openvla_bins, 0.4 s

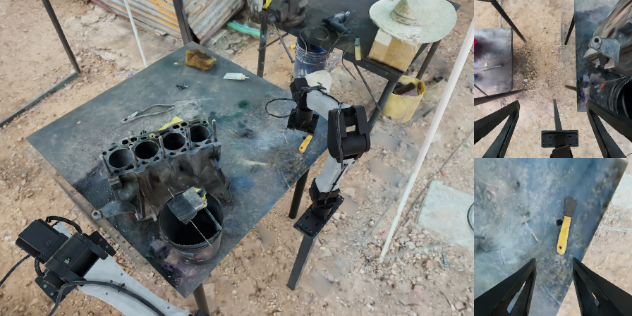R 247 -107 1298, 9 37 92, 94 28 -20, 54. L -355 244 758, -35 31 88, 66 -59 47, 98. Camera 1052, 0 -63 -78

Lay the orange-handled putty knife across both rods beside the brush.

136 143 159 131 138 139 140 128 128 128 128 128 128 255
